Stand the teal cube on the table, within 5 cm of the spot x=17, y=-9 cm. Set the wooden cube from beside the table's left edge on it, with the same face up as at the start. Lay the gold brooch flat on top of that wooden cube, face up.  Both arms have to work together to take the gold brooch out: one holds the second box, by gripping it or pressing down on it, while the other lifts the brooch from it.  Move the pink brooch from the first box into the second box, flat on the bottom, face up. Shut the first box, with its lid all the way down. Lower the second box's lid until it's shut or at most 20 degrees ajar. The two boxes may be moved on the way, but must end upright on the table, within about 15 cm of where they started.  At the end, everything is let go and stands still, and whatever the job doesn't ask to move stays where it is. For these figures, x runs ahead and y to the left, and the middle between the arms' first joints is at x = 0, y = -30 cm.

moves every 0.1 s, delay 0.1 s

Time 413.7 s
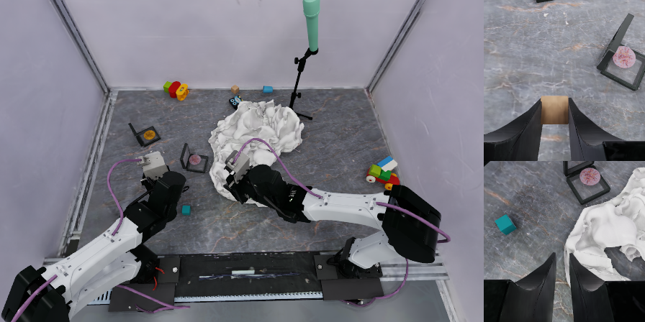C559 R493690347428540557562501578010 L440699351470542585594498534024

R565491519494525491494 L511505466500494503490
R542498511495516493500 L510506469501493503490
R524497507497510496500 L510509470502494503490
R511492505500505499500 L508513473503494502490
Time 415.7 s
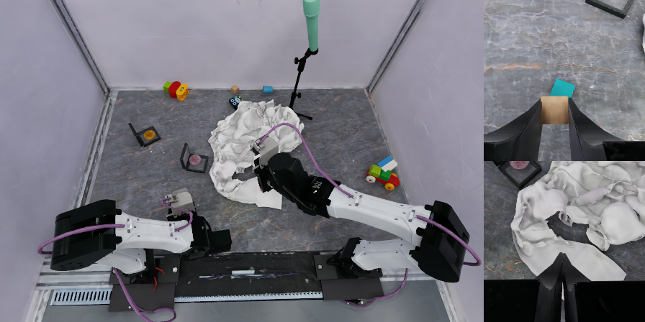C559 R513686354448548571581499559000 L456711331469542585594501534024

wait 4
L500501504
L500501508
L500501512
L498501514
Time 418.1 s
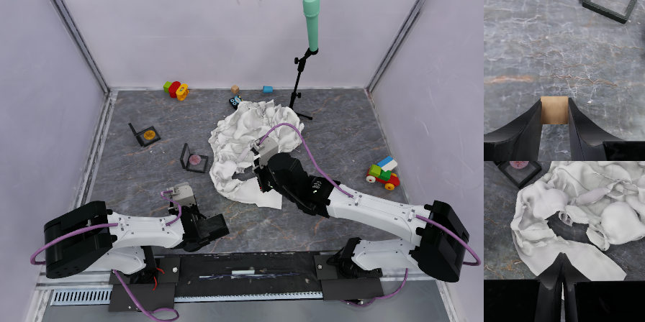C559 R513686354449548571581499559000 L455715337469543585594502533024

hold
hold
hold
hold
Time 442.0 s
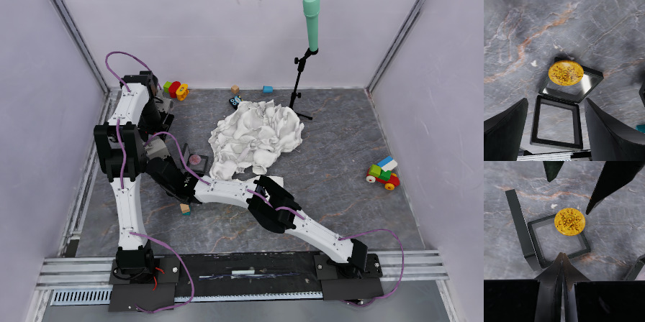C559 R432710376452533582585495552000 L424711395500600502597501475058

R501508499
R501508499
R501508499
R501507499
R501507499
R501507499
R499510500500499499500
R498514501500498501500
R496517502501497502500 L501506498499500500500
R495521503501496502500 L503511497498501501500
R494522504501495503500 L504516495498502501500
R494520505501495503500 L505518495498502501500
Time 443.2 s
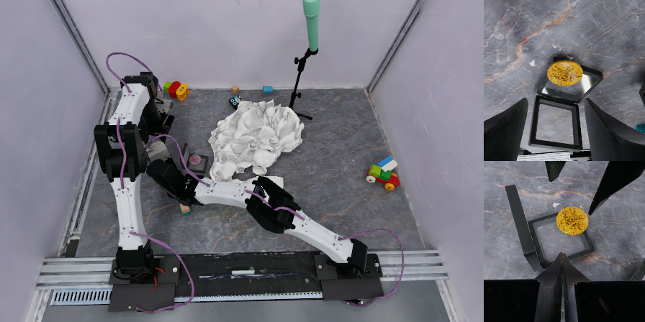C559 R431713376451531581585496553000 L424712394500600500597500474058

R495514504501496503500 L505519497499502500500
R496508504501497502500 L503516499500502500500
R497508502 L502511502
R498511501 L501507503
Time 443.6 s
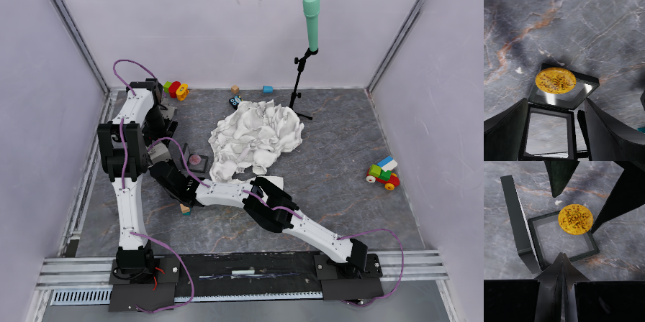C559 R430716377448529581584497555000 L426717392500600496596499472058

R499516501 L500503504
R499521500 L500503503
R500523500 L500503502
R500522500 L500502501
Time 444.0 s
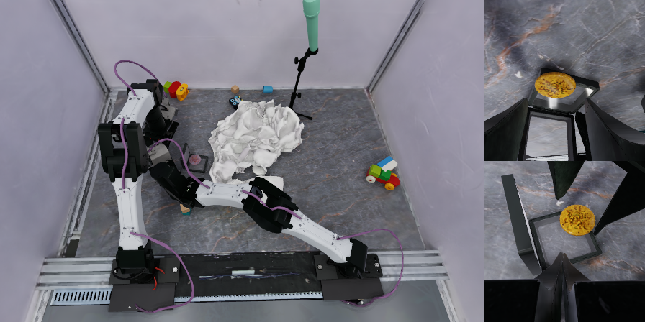C559 R430718378448528581584497555000 L426718392500600497596500472058

R500516500
R500514500
R501514500
R501514500
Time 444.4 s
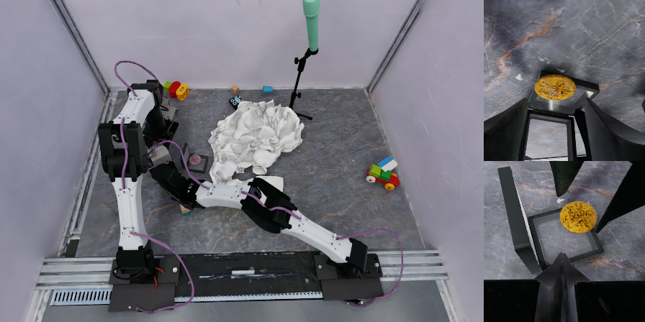C559 R430719378448527581584498555000 L426718393500600498596500472058

R501515500
R501514500
R501514500
R502514499498499498500
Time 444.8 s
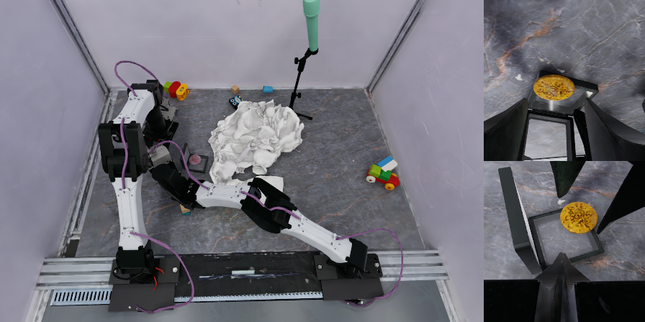C559 R429719378447526581583499555000 L426718393500600498596500472058

R503514499498499497500
R503513498498499497500
R504513498498500496500
R504513498498500496500
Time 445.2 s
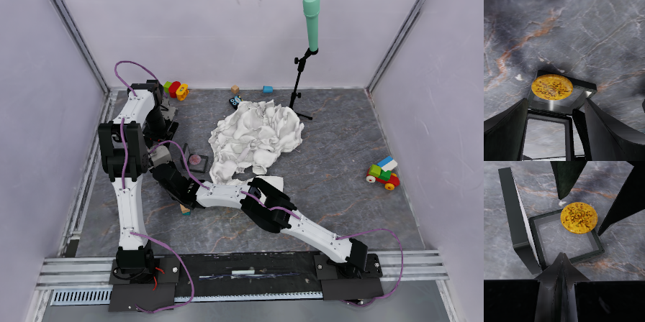C559 R429719378446525580583499556000 L426718393500600498596500472058

R504513498498500496500
R504512498498500496500
R504512499498500496500
R504512499498500496500
R504512499498500496500
R504512499498500496500 L499501500500496500500
R504512498498500496500 L498502500500491500500
R504512499498500497500 L497502501500486500496
R504512499498500497500 L496503501500482500500
R504512499498500496500 L496504501500481500494
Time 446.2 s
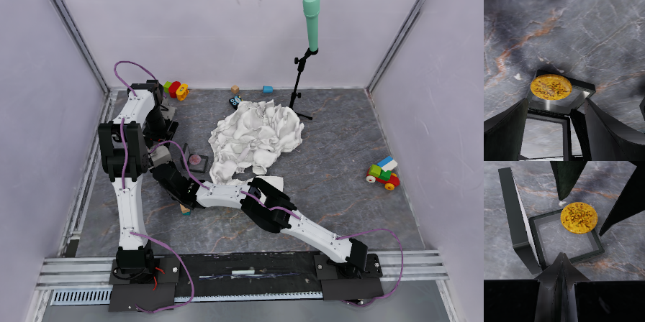C559 R429719378446525580583499556000 L427718392500600498597500476057

R504512498498500496500 L495504502500480500500
R504512499498500496500 L494504502500483500500
R504512499498500496500 L494504502500487500500
R504512499498500496500 L494507503500491500500
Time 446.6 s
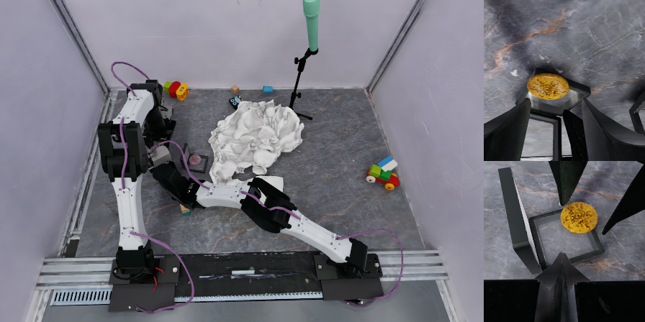C559 R429719378446525580583499556000 L427718392500600498599500488052

R504512498498500496500 L495511503500493500500
R504512498498500496500 L494514503500494500500
R504512499498500496500 L494517502500495500500
R504512499498500496500 L494515502499495500500
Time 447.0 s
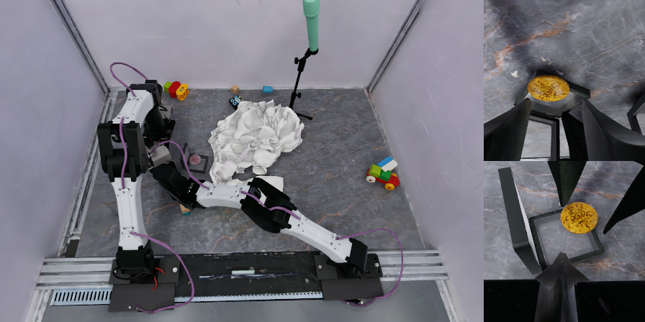C559 R429719378446525580583499556000 L427719392500600498600500491052

R504512499498500496500 L494512502499495500500
R504511498498500496500 L494510503500495500500
R504512498498500496500 L494510503500495500500
R504512499498500496500 L494510503499495500500
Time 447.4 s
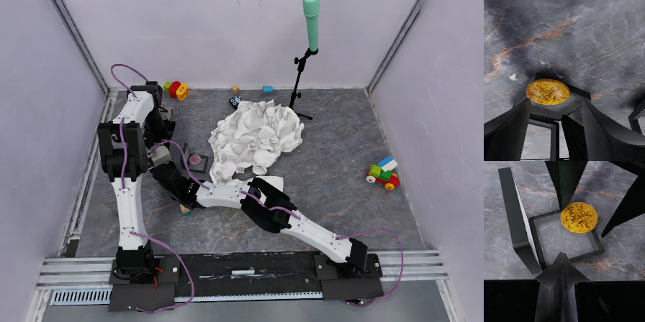C559 R429719378446525580583499556000 L427720392500600498600500491052

R504511499498500496500 L494509502499495500500
R504512498498500496500 L495509501499496500500
R504512499498500496500 L497507501
R504512499498500496500 L499504502
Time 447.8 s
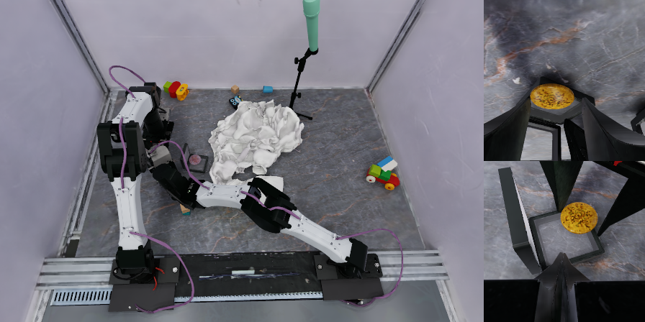C559 R429719378446525580583499556000 L426722392500600498600500494052

R504511499498500496500 L501502501
R504511499498500496500
R504512499498500496500
R504512499498500496500
R504512498498500496500 L501500501500501500478
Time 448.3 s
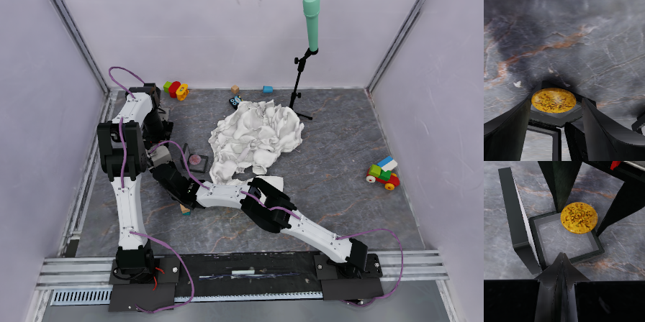C559 R429719378446525580583499556000 L425723392500600498600500495052

R504511498498500497500 L501500501500501500478
R504512499498500496500 L500500501500501500485
R504512499498500496500 L500500500500501500489
R504512498498500496500 L500500500500501500489
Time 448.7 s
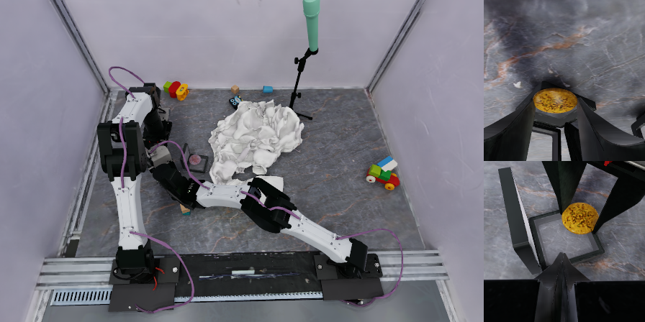C559 R429719378446525580583499556000 L425723393500600498600500495042

R504512499498500496500 L500500500500501500489
R504512499498500496500 L500493500
R504512499498500496500 L500487500
R504512499498500496500 L500476499
R504511498498500496500 L499467497
R503503499498500496500 L495457494499500500490
R502494500498500496500 L491450492
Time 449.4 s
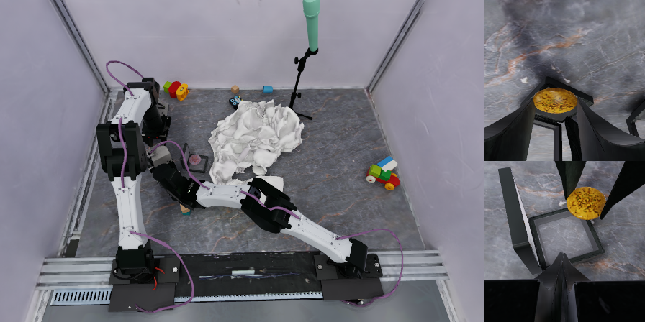C559 R429719378446525580583499556000 L425717396500600502600500495042

R501486500498500496500 L489452489499500500490
R500477501498500497500 L487456487
R500478500 L490473484497501500490
R500479500 L494480486497501500490
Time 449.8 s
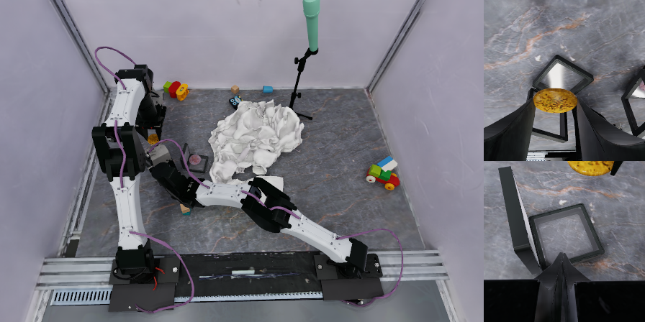C559 R429719378446528580582498557000 L423705397499600504600501496042

R508468498500501500514 L497489487497501500490
R516455496500501500506 L498489490
R532435492500502500508 L498489492
R541415488 L497489492
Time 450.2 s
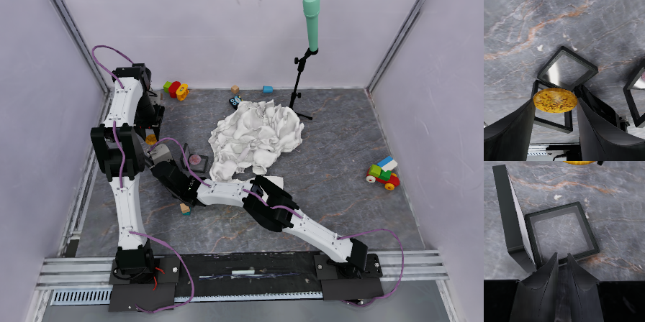C559 R433719377448532579582495557007 L423704395500600502600501496042

R549397487501503505512 L501489487499503500490
R551379489503503511509 L505488481500505500490
R556374489505504516520 L513487466501511500490
R562380487505505518514 L521485458502516500490
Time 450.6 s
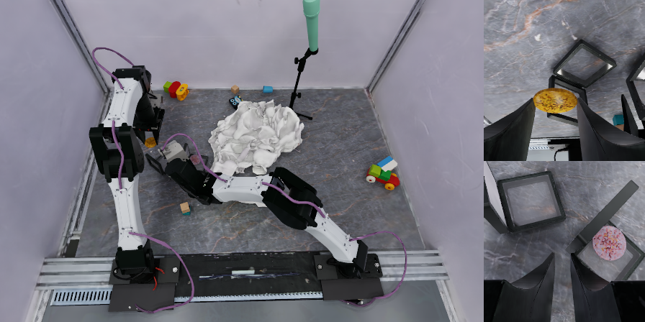C559 R453712372455546577581486557018 L423704390500600497600500494042

R569403484505506518525 L530485450505524500490
R572424483504507516516 L539488448507530500490
R574439482503507515526 L543494440506535499490
R572443483503507515516 L543498436505538499490
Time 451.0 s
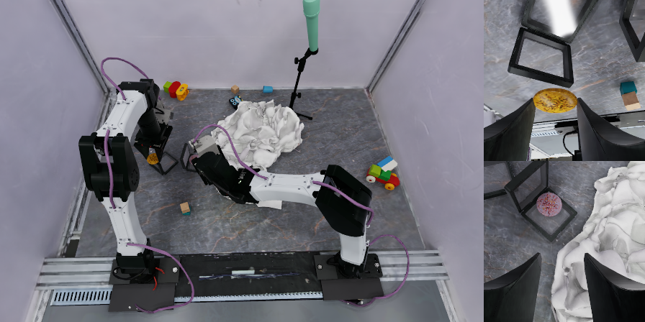C559 R479698365459548577584487553047 L431699370499600495596499473042

R571443484504506516523 L541502436504538499490
R570444485505506516512 L540506436504537499490
R567448485505505516515 L537514443503532499490
R565454485506504515508 L533521448503527499490
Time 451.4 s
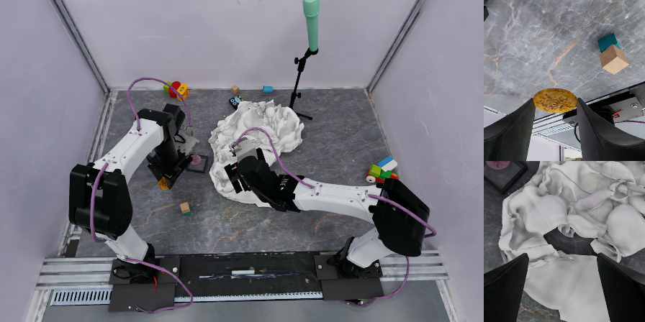C559 R507695359464552577587488549072 L444699347498600496579499438042

R562460485506503514511 L526527462502518499490
R561464485506502513506 L521530472502512499490
R549465489507500511506 L514522489503505498490
R538467492508499510500 L510514498503500498490
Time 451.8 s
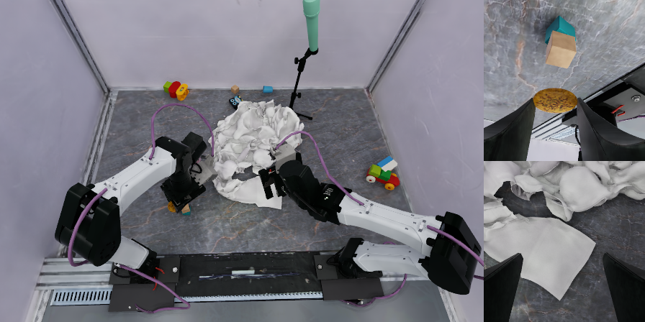C559 R531693353466553578590493544084 L451705333497600495562499422042

R517469497508498508500 L507506504504498498490
R502471500508497508500 L506504504503498498490
R493470504509497508500 L505503502502498498490
R491468507510498509500 L504503501502498499490
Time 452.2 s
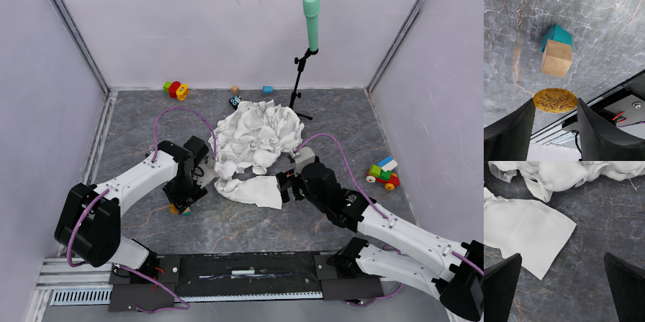C559 R540693350465554576590495544086 L452707333498600497562499421042

R492466509511499509500 L503503500
R492465509512500509500 L502502499
R492466509511501509500 L502501499
R492469510510501509500
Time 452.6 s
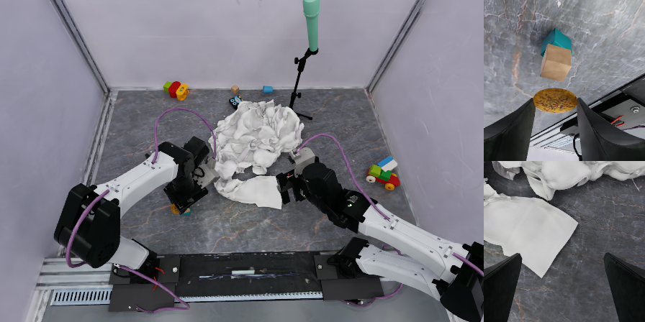C559 R540692350463553576589495546086 L453708333498600499563500422042

R493476509508501507500
R494482508506501505500
R496486505504501503500
R497490504503501502500
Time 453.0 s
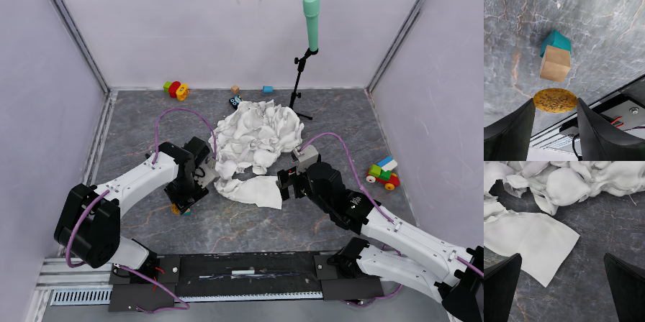C559 R539687351461546579589498545086 L453708333498600499563500423042

R499495502
hold
R501503499
R501503498
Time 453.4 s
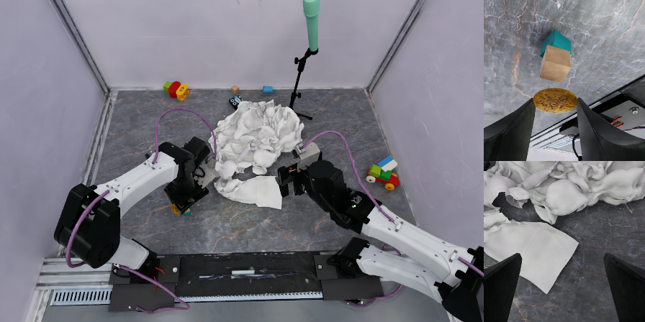C559 R538685353461543581590498544086 L453708333498600499563500423042

R500503498
R501503498
R500503498
R500503498
R500503499
R500503499
R501503499
R501503499
R501503499
R501503499 L505503505
R500502499 L510506510
R500502499 L512510511
R500502499 L512513512
L510511511
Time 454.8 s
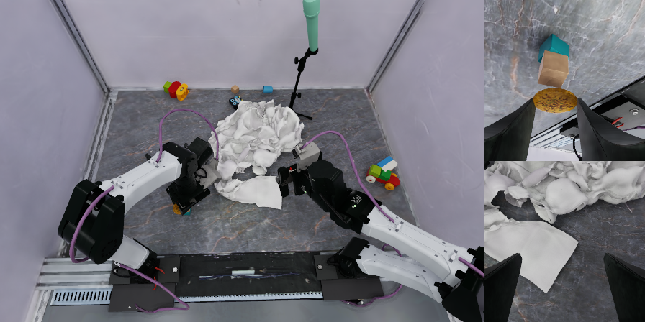C559 R538685352461544581590498544086 L455710333497600497562500422042

L507510510502498498490
L505508508
L503507505
L502506503
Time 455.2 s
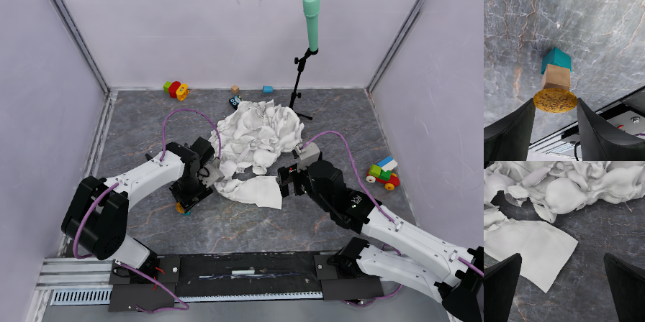C559 R539685352461544581590498544086 L456711335499600500562501422042

L501506502
L501506502
L501506502
L500505501
L500503501
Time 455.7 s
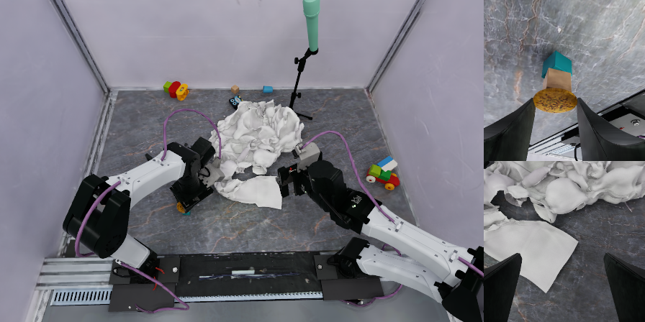C559 R539685352461544581590498544086 L457712336498600499562500422042

hold
hold
hold
hold
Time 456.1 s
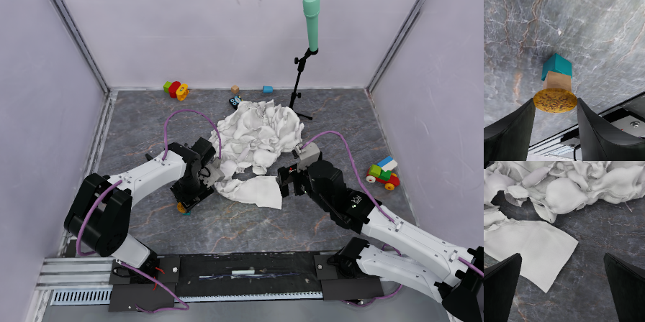C559 R538685352461544581590498544086 L457713336498600499563500422042

L500500500500500500517
L500500500500500500517
L500500500500500500515
hold
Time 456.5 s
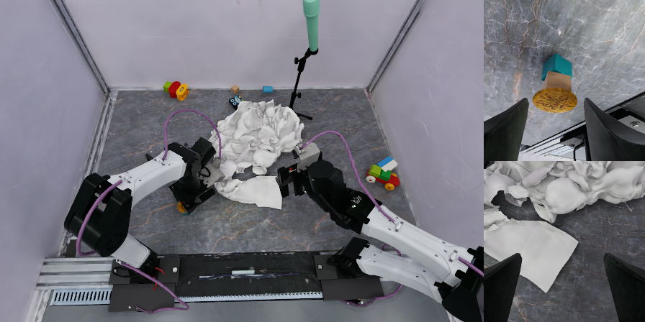C559 R538685352461544581590498544086 L457713336498600499563500422058

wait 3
L501489502500501500500
L501479504500502500500
L504475518500508500500
L506475530500515500500
L508484550499528501500
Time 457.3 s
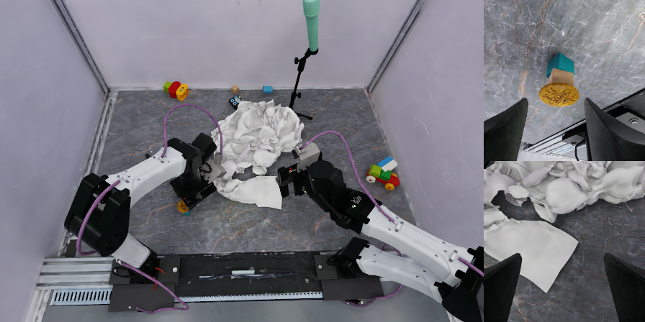C559 R538685352461544581590498544086 L459708340500600501561501421058

L507491564498538502500
L509495577498547502500
L510496583499552502500
L509502577499551502500
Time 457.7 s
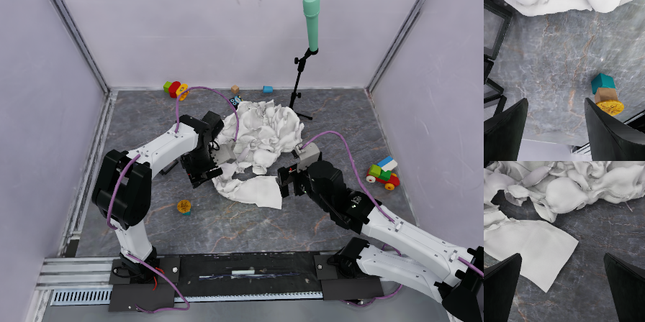C559 R538685352461544581590498544086 L463707361500600501535501406058

L507508569498549502500
L502517546497538502500
L499523531497528502500
L496515513498517501500
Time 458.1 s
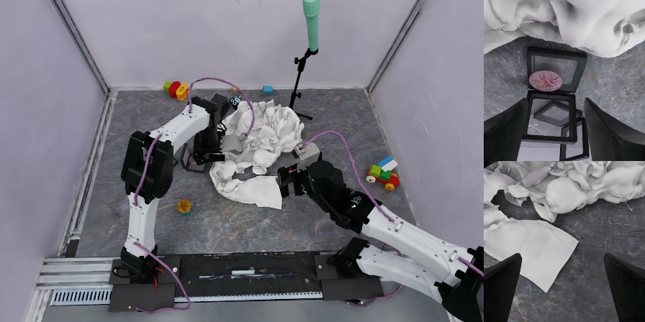C559 R538685352461544581590498544086 L467712382499600501496501400058

L498505509500511500500
L498497507501506499500
L498495506501504499500
L498495505501503499500
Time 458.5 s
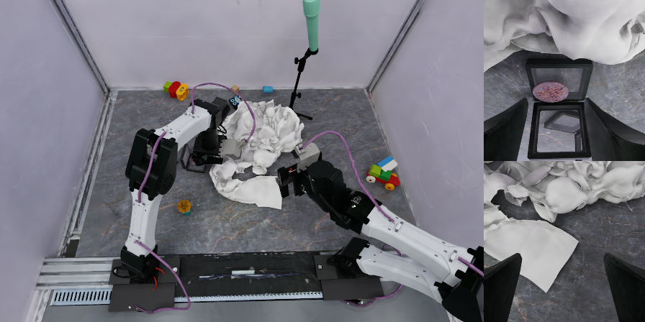C559 R538685352461544581590498544086 L467716383498600498486498401058

L498495505
L498495505
L499496504
L500497502
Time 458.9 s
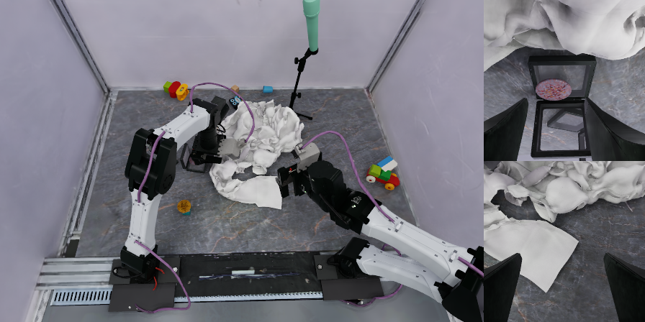C559 R538685352461544581590498544086 L466715384498600499484499401058

L501498499
L501498498
L501499499
L501498499
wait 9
L495505501
L488511503
L485516502500499500500
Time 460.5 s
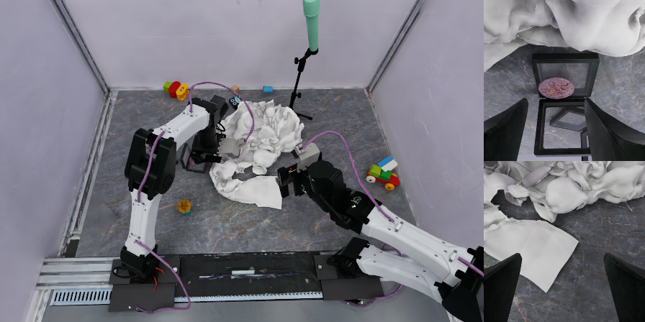C559 R538685352461544581590498544086 L466715385498600499484499401058

L483519502
L488517502
L494515502
L497514501
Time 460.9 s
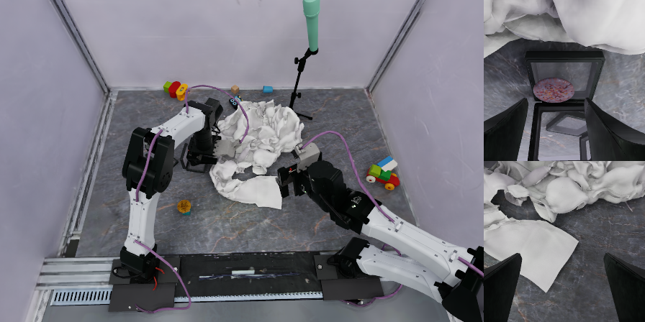C559 R538685352461544581590498544086 L462719385498600499486499401058

L497514500
L497512499
L496511498
L496509497
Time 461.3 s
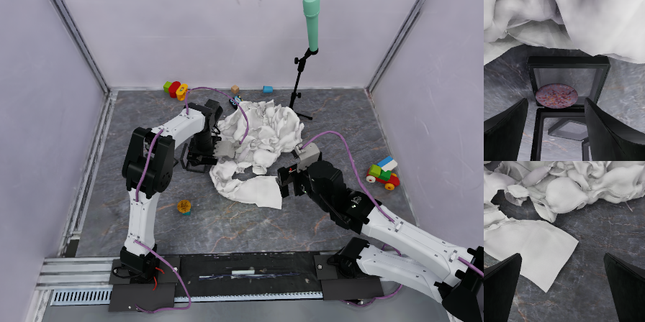C559 R538685352461544581590498544086 L462721386499600501485500401058

L496509497
L496509497
L496508497
L496507497
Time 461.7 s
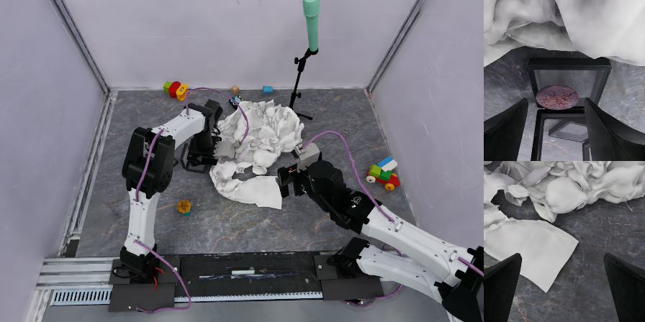C559 R538685352461544581590498544086 L462721386499600501485500401058

L497506498
L498504499
L499503499
L500502500
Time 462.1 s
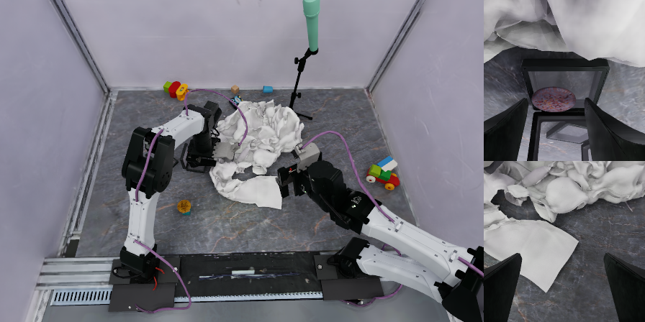C559 R538685352461544581590498544086 L461722385498600500485500401058

L500502499
L500502499
L500502499
L500502499
L500502499
L499502499
L500502499
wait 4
L500500500500500500472
L500500500500500500472
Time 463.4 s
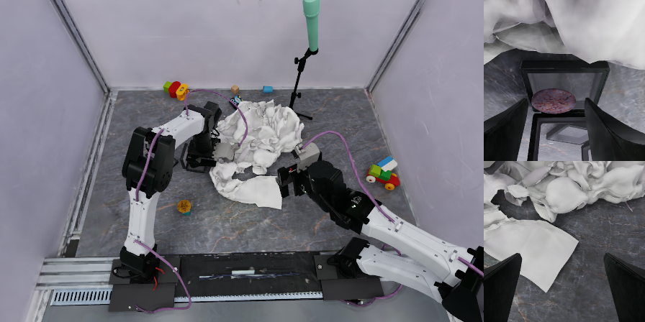C559 R538685352461544581590498544086 L461723385498600499485499401055

L500500500500500500480
L500500499500499500489
L500500500500499500489
L500500500500500500489
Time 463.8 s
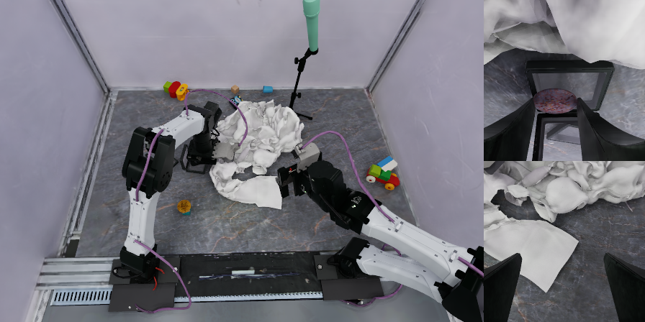C559 R538685352461544581590498544086 L461723385498600500484499401043

L503492499
L507484498
L511469498501499500490
L515454499502498499490
L509431499505496498490
L503414497507495497490
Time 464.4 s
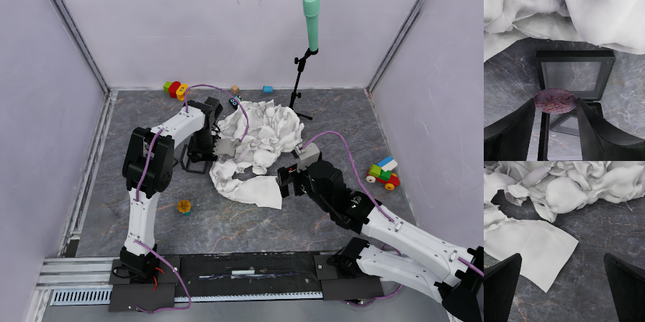C559 R538685352461544581590498544086 L463717387499600501486501401043

L489404495509488496490
L479397495511482495490
L462413495510470495490
L446433496508459495490
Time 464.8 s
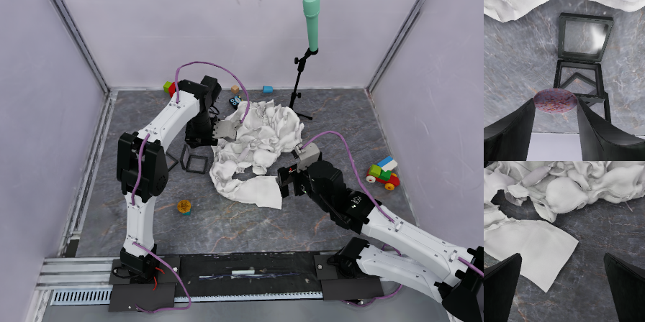C559 R538685352461544581590498544086 L462694389502599510495510401043

L435461496504449495490
L432477498503443494490
L438492500503444494490
L445503502503447495490
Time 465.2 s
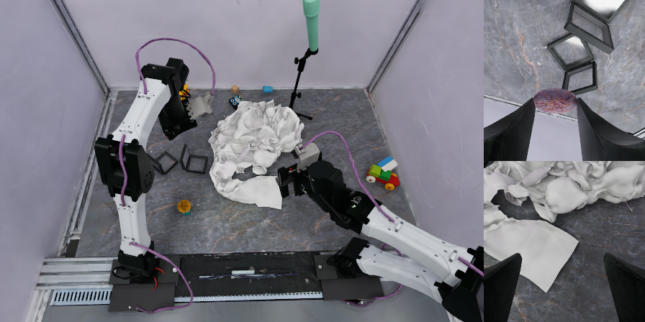C559 R538685352461544581590498544086 L442685389501599512541511409043

L461520503501459496490
L474536504498469498490
L488545506497481499490
L496549508497488499490
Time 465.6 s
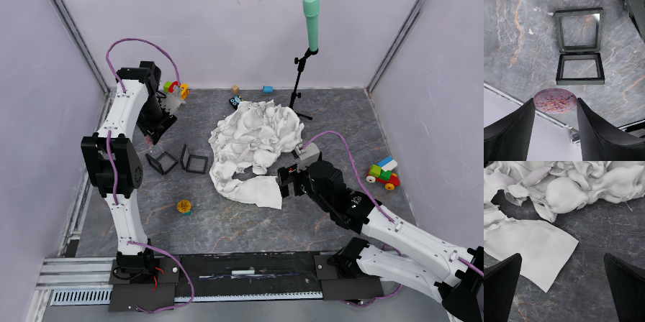C559 R538685352461544581590498544086 L427693387499600508573507432043

L499549509497493500490
L499546510498495500490
L499542511498496500490
L498539509498496500490
